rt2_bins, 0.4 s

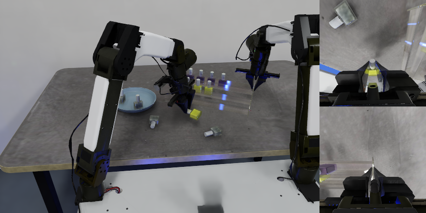R 417 -314 79, 17 -8 -98, -46 -89 0, 4. L 290 -8 74, 0 -25 -97, 74 -65 17, 16. Camera -478 156 581, 84 -7 -53, -9 -100 -1

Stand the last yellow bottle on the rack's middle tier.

0 128 128 128 128 128 128 255 144 109 146 127 88 93 253
